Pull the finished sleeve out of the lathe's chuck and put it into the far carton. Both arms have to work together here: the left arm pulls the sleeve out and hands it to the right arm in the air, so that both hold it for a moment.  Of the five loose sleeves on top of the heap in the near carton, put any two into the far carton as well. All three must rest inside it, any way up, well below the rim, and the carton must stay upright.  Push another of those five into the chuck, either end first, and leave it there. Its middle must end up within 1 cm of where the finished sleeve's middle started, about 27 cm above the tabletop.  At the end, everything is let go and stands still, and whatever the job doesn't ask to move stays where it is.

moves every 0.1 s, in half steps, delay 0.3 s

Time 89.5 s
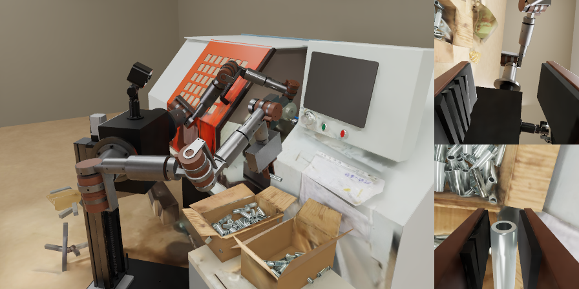C520 R549639549523595522568468566018e489605480 L543605614444518419492402484040e516558684 E516528

R541552399488518510490
R539560403488518510490
R539566409488516510490
R526586437492510508490
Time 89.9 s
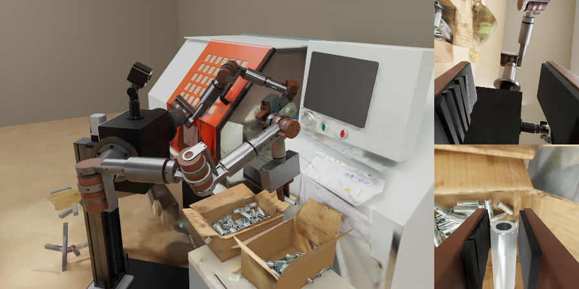C520 R559650526517598510579480559018e488608477 L543604614444518419492402484040e516558684 E516528

R515606460494508506490
R505614480496504504490
R498612496
R498588498
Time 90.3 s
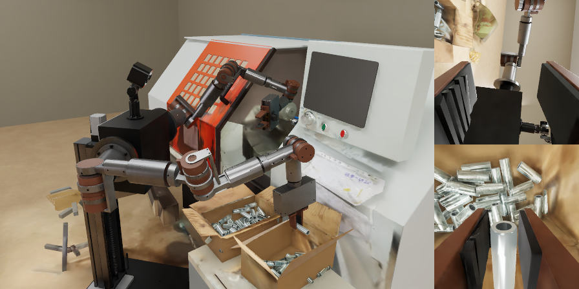C520 R566667508512599501586489551018e489612477 L543604614443518419492402484040e516558684 E516528

R496564498
R498544500e498536496
R498530500e498528500
R498514502502500500514
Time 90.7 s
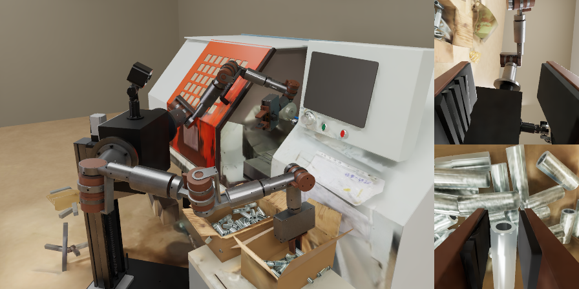C520 R566689507510600500586492551018e489624476 L543604614443518419492402484040e516558684 E516528

R498504500500500500509
hold
Le504500510
Le504500510
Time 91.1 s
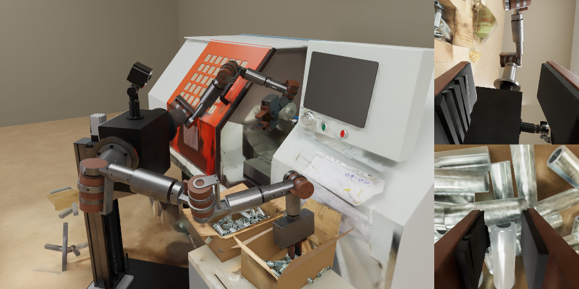C520 R566694507510599500586491551024e489628476 L543604614443518419492402484040e516558684 E516528

hold
hold
hold
R500486500
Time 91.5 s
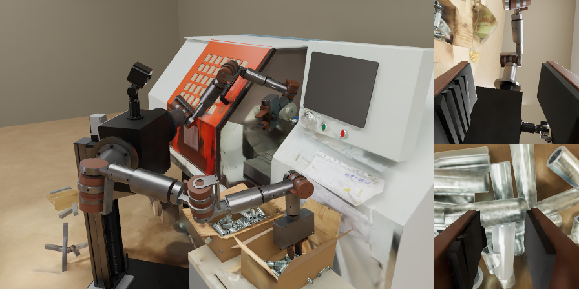C520 R566693507510599500586491551026e489628476 L543604614443518419492402484040e516557685 E516528

R502474500
R502446500
R500420500
R498396502
R494382506
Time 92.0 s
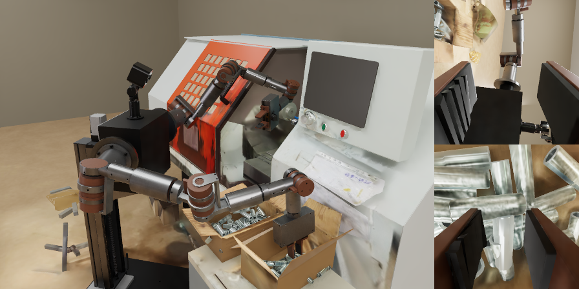C520 R566690507510599499586492550026e489625476 L543604614443518419492402484040e516557685 E516528

R469402521502502500500
R447426533
R421462542500502502500
R402488553500504504500
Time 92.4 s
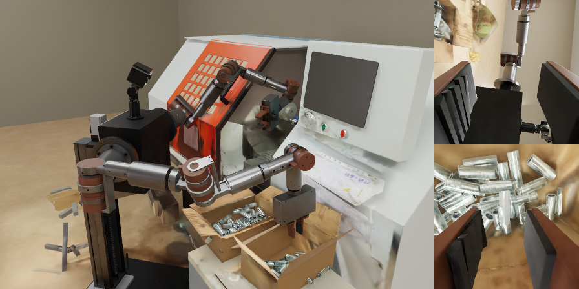C520 R564668508510600499586492550026e489615476 L543604614443518419492402484040e516557685 E516528

R398498557500504506500
R396500555500504504500
R394500557500502504506
R396502555502502504506
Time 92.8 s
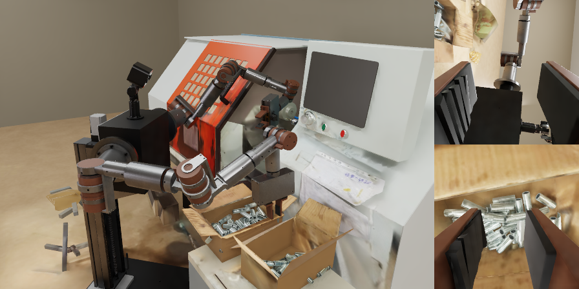C520 R545660519508600500588493547026e487614471 L543604614444518419492402484040e516557685 E516528

R396502555502504504500e506522508
R394502557500504506500e509518520
R410504551
R425506544500502502500
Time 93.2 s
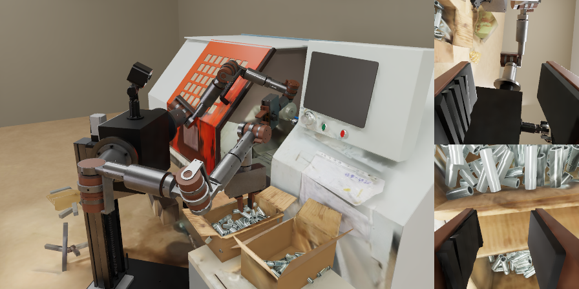C520 R522660531504600500590496543031e487618469 L543604614444518419492402484040e516557685 E516528

R451528527
R478550513
R490546504
R496534500
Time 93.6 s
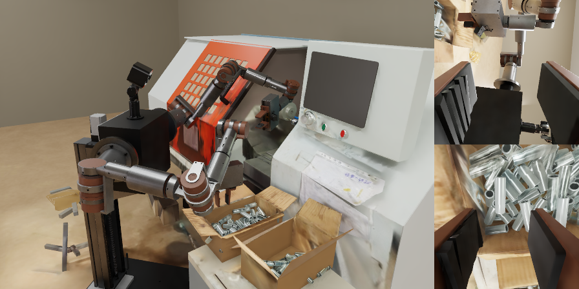C520 R503662541501600500591499541031e488621473 L543604614443518419492402484040e516557685 E516528

R500518500
R500504500
hold
hold
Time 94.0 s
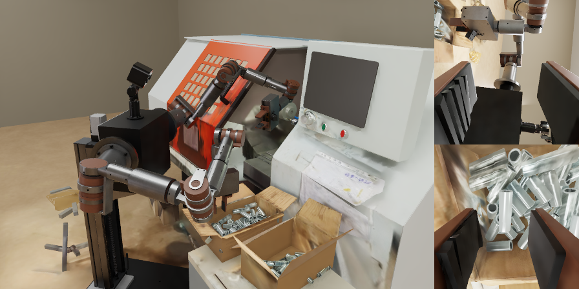C520 R501670542501600500591499541031e488626473 L543604614443518419492402484040e516557685 E516528

R500512502500500504500
R500524504498502506500
R498544506498504508500
R498562510496506510500
R498560506496504506500
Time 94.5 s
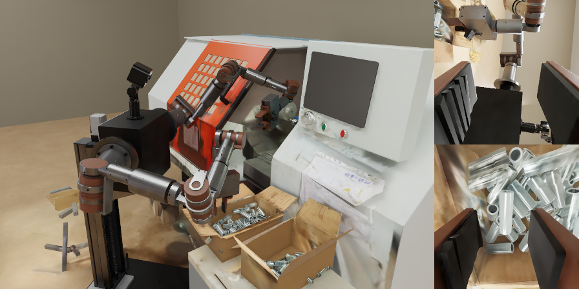C520 R501672542499600500591501540031e488628473 L543604614443518419492402484040e516557685 E516528

R496550502
R496538500
R496528500
R498514498500500502468
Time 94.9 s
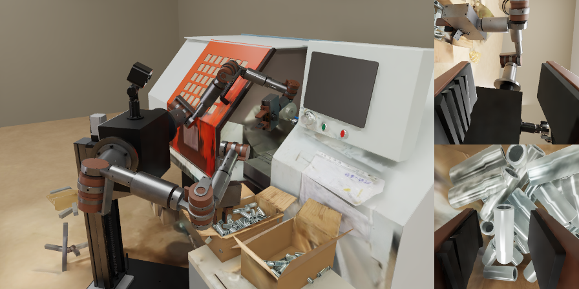C520 R501683544494600498592506538031e488634475 L543604614443518419492402484040e516557685 E516528

R500504498500500502468
R500502500500500500483
R500500500500500500483
R500500500500500500483
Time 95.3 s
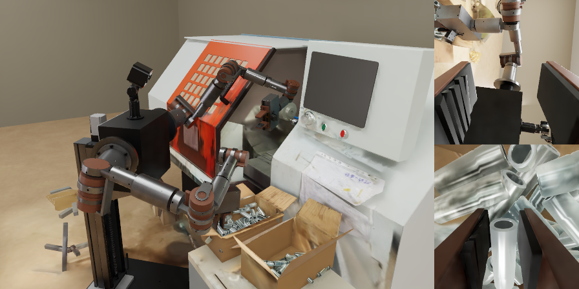C520 R500688544494600498592506538018e487636474 L543604614443518419492402484040e516557685 E516528

hold
R500488500
R500474500
R500444500
R500420500
R506398510504496496490
R509384520506494494490
R519386541510486488490
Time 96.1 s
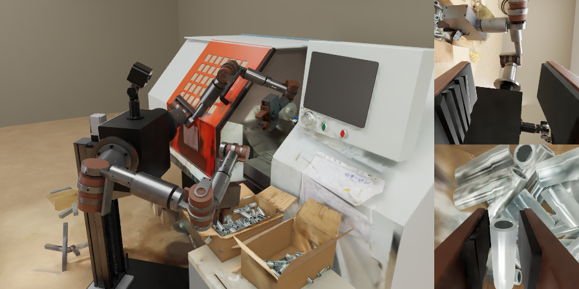C520 R500683543493600497592508538018e488634474 L543604614443518419492402484040e516557685 E516528

R526396561514478482490
R530406575519474479490
R534414585523470475490
R534418587523468475490
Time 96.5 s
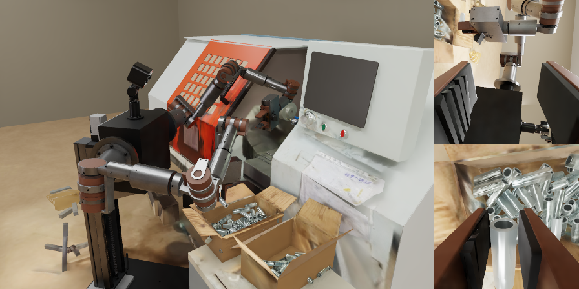C520 R503657549499600503589499545018e490619480 L543604614443518419492402484040e516557685 E516528

R532418587523468475490
R532418585523470475490
R532418585523470477490
R532418587523468477490
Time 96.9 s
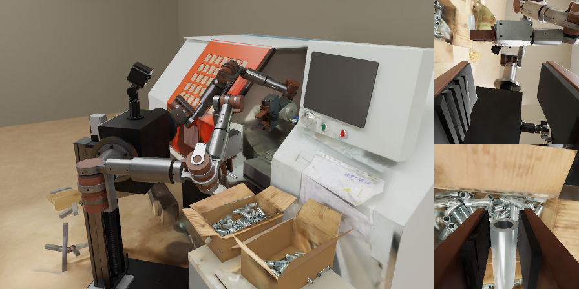C520 R510638568515597522574475563018e492610488 L543604614443518419492402484040e516557685 E516528

R532418587523468475490
R532428585521474479490
R532436583516478484490
R532458579508488492490
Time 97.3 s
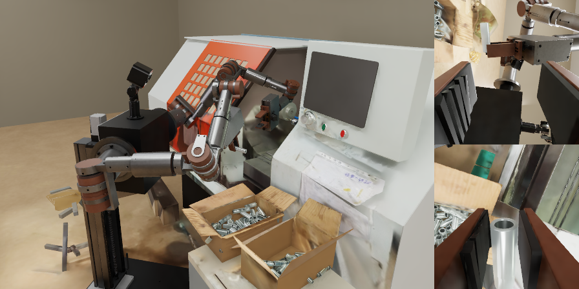C520 R518620587524587543550451571018e492604496 L543604614443518419492402484040e516557685 E516528

R532476577504496496490
R520486557
R511492532
R506496514
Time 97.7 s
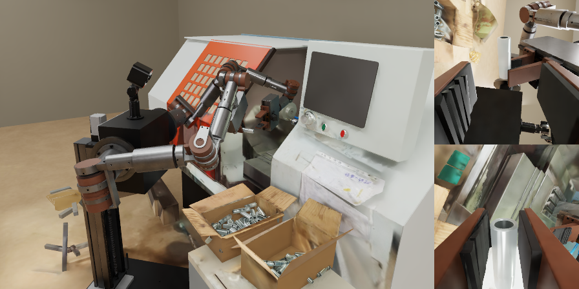C520 R525608605526579555535439571018e491601507 L543604614443518419492402484040e516557685 E516528

hold
hold
hold
R502498514
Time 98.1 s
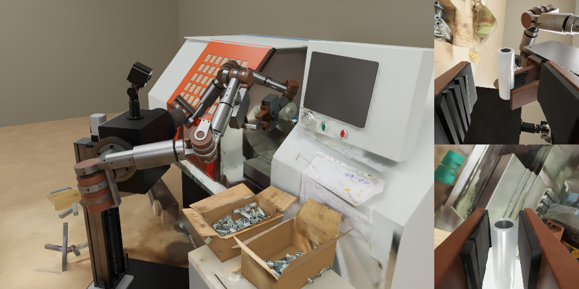C520 R528607611526578556534438571018e491598514 L543604614444518419492402484040e516557685 E516528

R501494526
R505492534
R511492540
R509494534
R507494526
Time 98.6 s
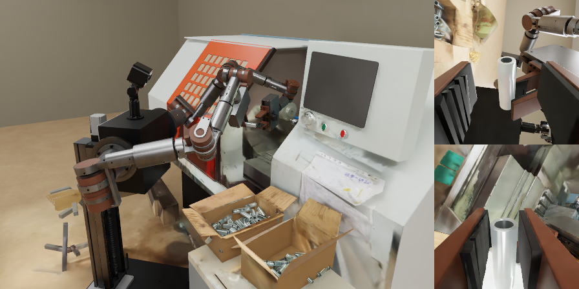C520 R528606615526578556534438571018e490597517 L543604614444518419492402484040e516557685 E516528

R506496512 L500500500500500500460
L500500500500500500460
L500500500500500500482
L500500500500500500484
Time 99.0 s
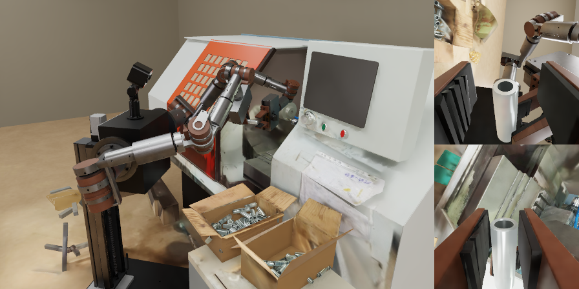C520 R531605622526579556534438571018e488594524 L543605614444518419492402484029e516557685 E516528

L500500500500500500484
L500500500500500500484
R500500500500500502515
R500500500500500502515
R500500500500500500509
R498498500
R496490494
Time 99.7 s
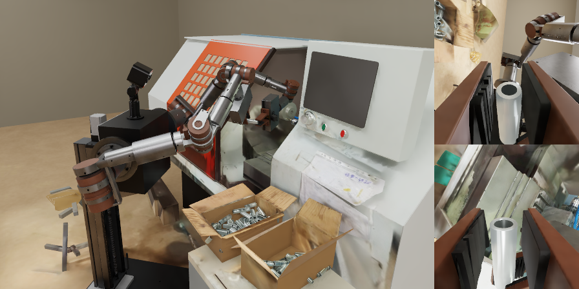C520 R531605622526579556534438571027e487594524 L543605614444518419492402483017e516557685 E516528

R494482486
R489464470 L502500512504502496490
R483452458498502500500 L505502526508502492490
R488478446494506504500 L510504556516504484490
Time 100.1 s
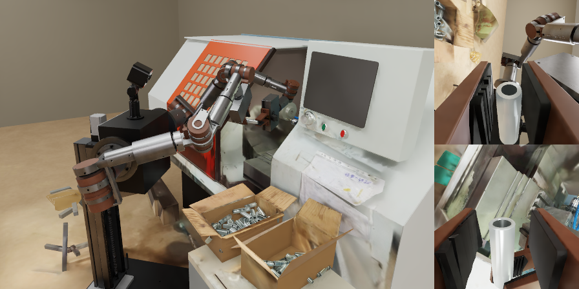C520 R530603621526579556534438571032e487593524 L543605614444518419492402483017e516557686 E516528

R492506438492510508500 L516508582525508477490
R500542428490514510500 L521508601531510471490
R506570420486516514500 L523508615535510467490
R508582414484518516500e514528444 L527508619537510465490
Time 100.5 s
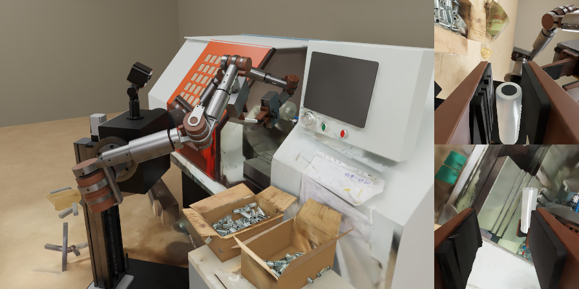C520 R527597611526581553537441572032e487589519 L544606623443531424483405474017e514555687 E516528

R506582414484520516500 L529508617537510465490
R507582412482520515500 L533508617537510465490
R505584412482518515500 L539510619537510465490
R504584414484518516500 L545510615535510467490
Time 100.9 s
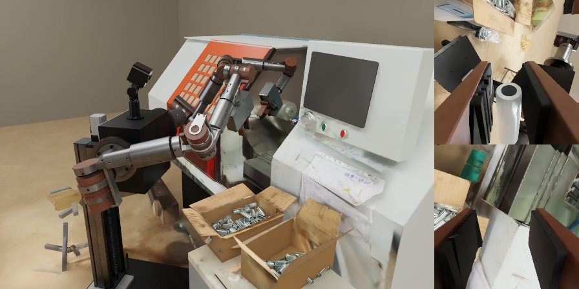C520 R528611594523588540552454572032e490594508 L549608649449563441458422453017e510551689 E516528

R506582414484520516500 L551508614535510469490
R505582412484520516500 L557508610533508471490
R504584414484518516500 L563508608531508471490
R505584412482518515500 L569510604529510473490
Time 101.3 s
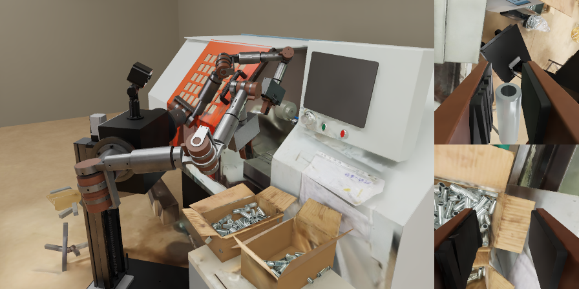C520 R529630575517595525567470568032e491602497 L558610675465587466437451440017e508550689 E516528

R504582414482518515500 L571510600529508475490
R504580422486518514500 L577510596527508477490
R502578426488516514500 L581510592525508477490
R501578454492510510500 L583512590525508477490
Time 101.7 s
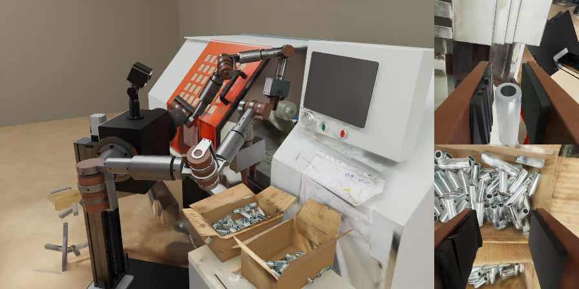C520 R530648556508599510578488561032e492610489 L573612699485598491424482437017e509551689 E516528

R501578482496504504500 L583510590525508479490
R498556492 L585510591525508479490
R498534498 L585512590525508479490
R500516498 L583512590523506479490
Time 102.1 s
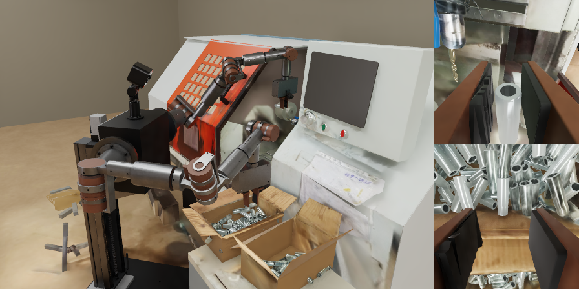C520 R530665543500600501584499554032e491618482 L591614719504599511419509442017e515555691 E516528

R500504500 L581512588523506479490
L568528578518506485490
L552544568512504490490
L534552553506502496490
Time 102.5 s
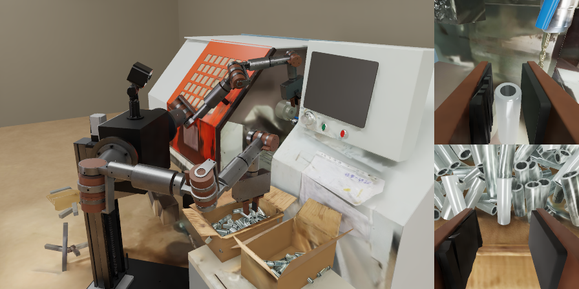C520 R530671543500600501584500554032e491622481 L611616739522593528420534451017e522561695 E516528

L521556541504500498490
L517556533
L513554528
L505546528
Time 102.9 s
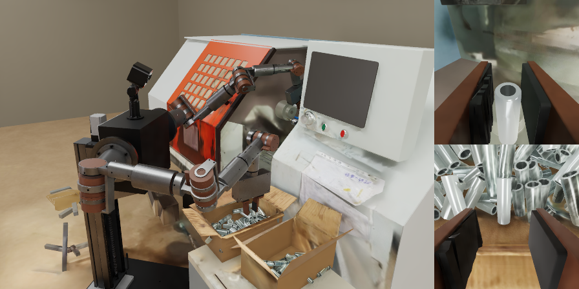C520 R530671543500600501584500554032e491622481 L622625753530589535421544456017e528567698 E516528

L501536528
L495518524
L491504518
L496500508
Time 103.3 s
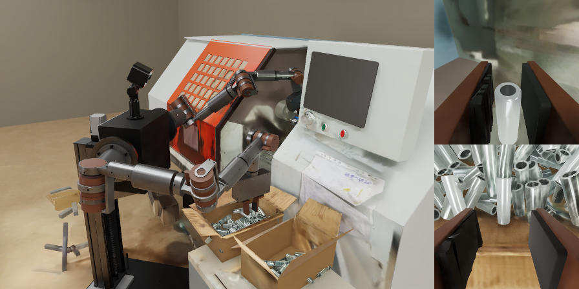C520 R530671543500600501584500554032e491622481 L624635760530588536422545457017e531571700 E516528

hold
hold
hold
L496502506
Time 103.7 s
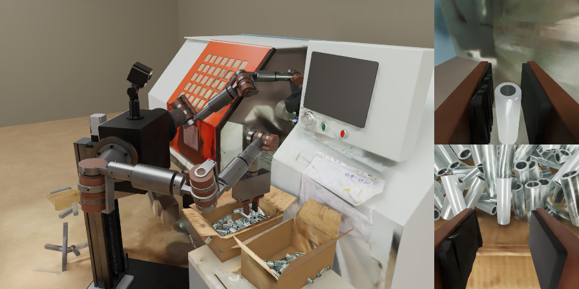C520 R530671543500600501584500554032e491622481 L623637762530588536421544457017e531572702 E516528

L494502510
L494500512
L494500514
L492500514
L492500512
L496500508
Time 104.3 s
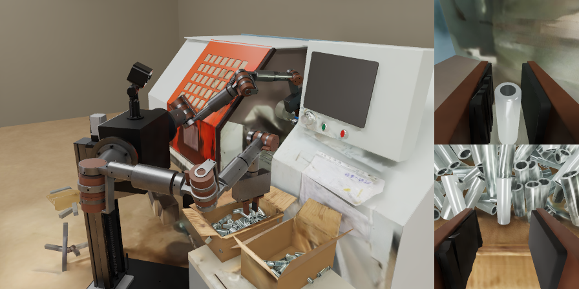C520 R530671543500600501584500554032e491622481 L622637764530588536421544457017e531571702 E516528

hold
hold
hold
L496500506
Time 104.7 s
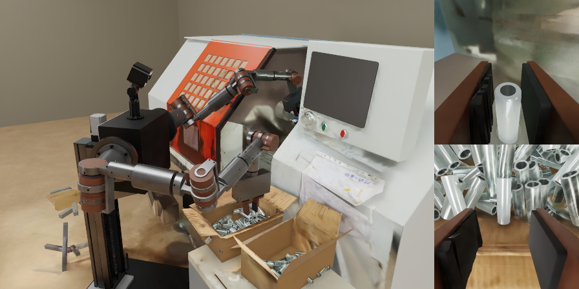C520 R530671543500600501584500554032e491622481 L620637766530588536421544457017e530570703 E516528

L492498514
L489500520
L487500522
L487500520
L489500518
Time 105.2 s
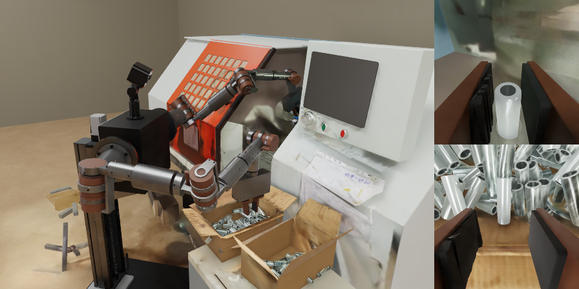C520 R530671543500600501584500553032e491622481 L619637768530588536421544457017e530569704 E516528

L496500510
hold
hold
hold
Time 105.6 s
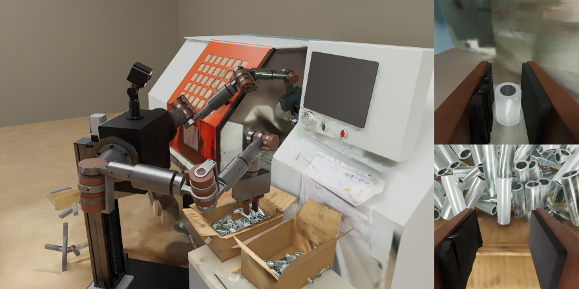C520 R530671543500600501585500553032e491622481 L617638772530588536421544457017e529568705 E516528

hold
R498512500 L500500500500500500524
R498522500 L500500500500500500524
R498542498500502500500 L498500502500500500514
R496560498
R496558498 L498492496
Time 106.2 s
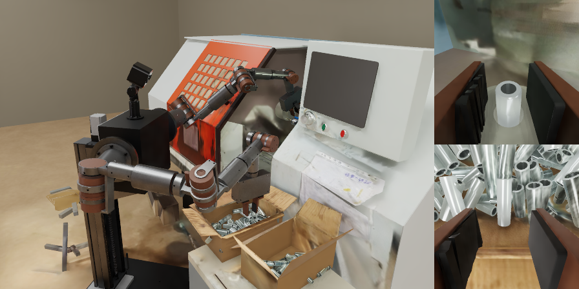C520 R530673543500600501585500553032e490623481 L617638772530588536421544457033e529568706 E516528

R498548500 L498484490
R498536500 L495464476
R498528500 L491450466
R500516500500502500468 L489434456500500500518
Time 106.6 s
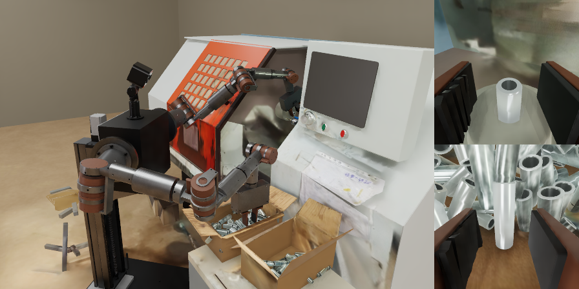C520 R530684543500600501585499553032e490629479 L617637772530589536421544456040e529567705 E516528

R500504500500502500468 L489422448500500500518
R500500500500500500483 L491430454
R500500500500500500483 L493442462
R500500500500500500483 L495460474
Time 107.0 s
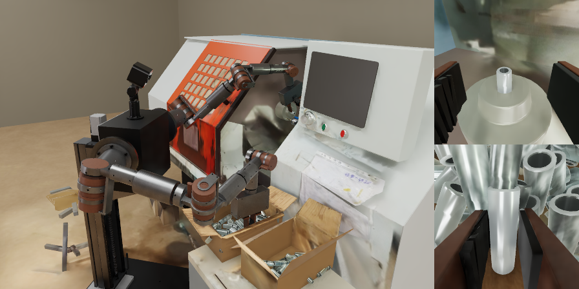C520 R530688543500600501585499552018e489632479 L614625764529589535421543456056e525563702 E516528

L496476486
L498490494
hold
hold
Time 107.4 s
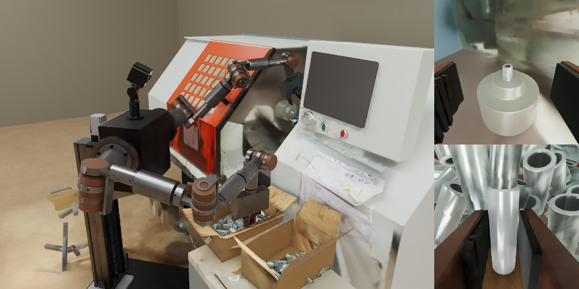C520 R530688543500600501586499552018e489632479 L613614757529589535421543457058e522560698 E516528

hold
R500488500
R500476500
R500446500
R500420500
R510404492
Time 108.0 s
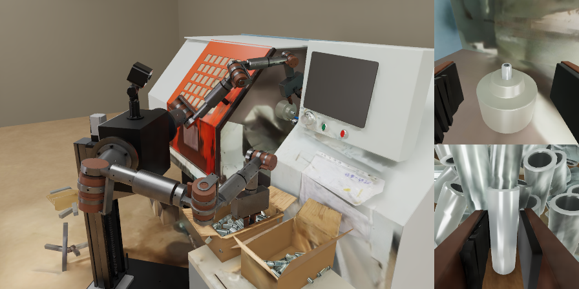C520 R530688543500600501586500552018e490631479 L613614757529589535421543457058e522560698 E516528

R517396482
R533420457
R550446433500500496490
R560474416
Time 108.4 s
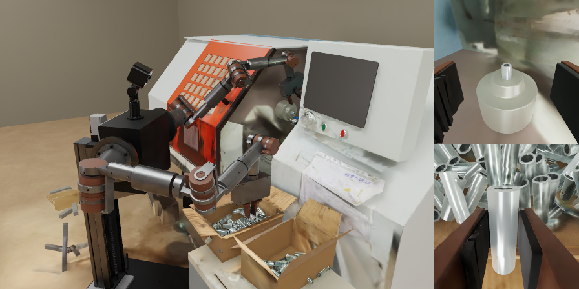C520 R531671540499600500586500551018e490622479 L612614757529589535421543457058e522560698 E516528

R567494404500502496490
R567498400
R567498402500504496490
R561514412
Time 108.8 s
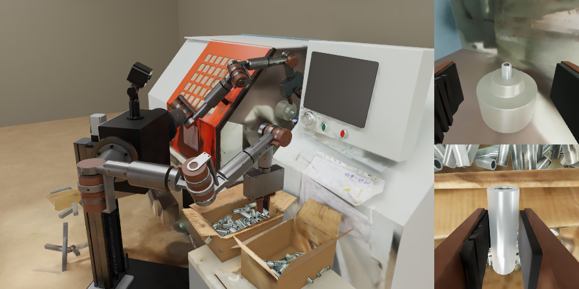C520 R542661526501600501585498553018e489614476 L612614757529589535421543457058e521560698 E516528

R552530419
R536564445500502498490
R519592471
R506606484
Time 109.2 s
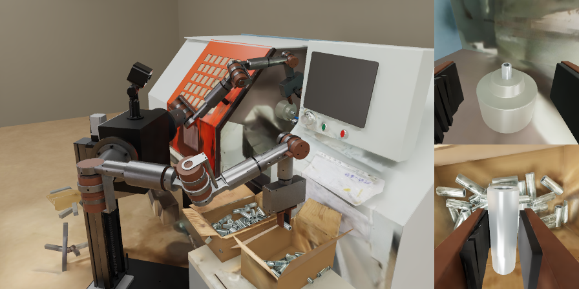C520 R556663506504600501586496551018e487613472 L612614757529589535421543457058e521560698 E516528

R500608496
R496586500
R496564500
R498544500
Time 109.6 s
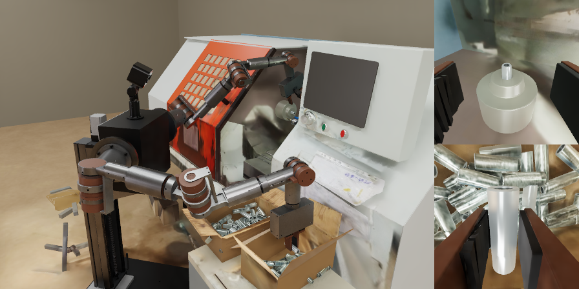C520 R561681500506600501586494550018e487621469 L612614757529589535421543457058e522560698 E516528

R498530500
R500514500500500500514
R498502500500500500509
hold
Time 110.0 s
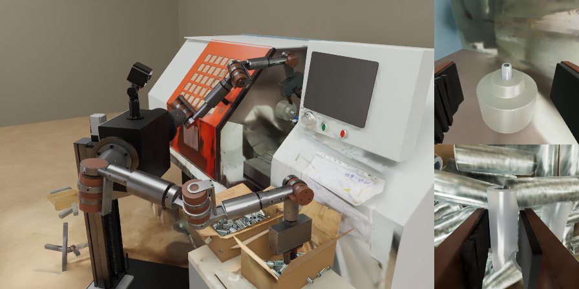C520 R561694500505600501586495551018e486629468 L612614757529589535421543457058e522560698 E516528

hold
hold
hold
R500488500
